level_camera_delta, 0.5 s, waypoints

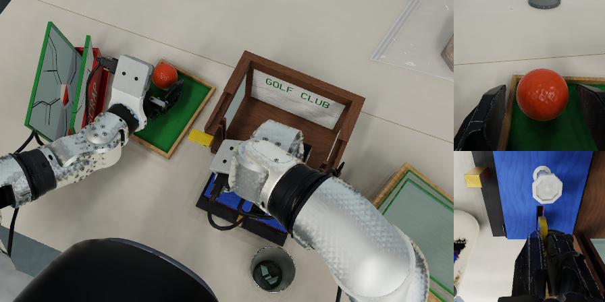R 78 620 166, 13 99 -6, 43 0 90, 5. L -108 646 382, 43 34 84, 89 -1 -45, 60. Camera 681, 0 93 36, 100 0 0

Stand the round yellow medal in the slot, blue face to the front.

R500501501500500500495 L501505502501501501501
